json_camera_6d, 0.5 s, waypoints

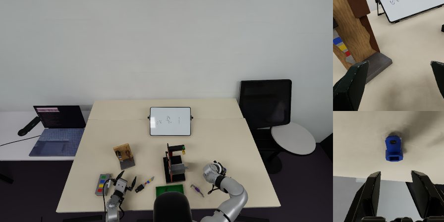R 329 342 977, 61 27 74, -46 -64 62, 38. L -210 362 932, 33 -59 74, 92 39 -9, 72. Camera 1009, -2 -67 -75
{"right": {"position": [0.329, 0.342, 0.977], "rotation": [-0.642, 0.718, 0.269, -0.459, -0.641, 0.615], "gripper": 0.038}, "left": {"position": [-0.210, 0.362, 0.932], "rotation": [0.235, -0.709, -0.665, 0.916, 0.391, -0.093], "gripper": 0.072}}

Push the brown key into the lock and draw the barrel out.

{"right": {"position": [0.322, 0.342, 0.971], "rotation": [-0.641, 0.720, 0.265, -0.461, -0.638, 0.617], "gripper": 0.038}, "left": {"position": [-0.202, 0.320, 0.930], "rotation": [0.784, -0.267, -0.560, 0.343, 0.939, 0.032], "gripper": 0.050}}
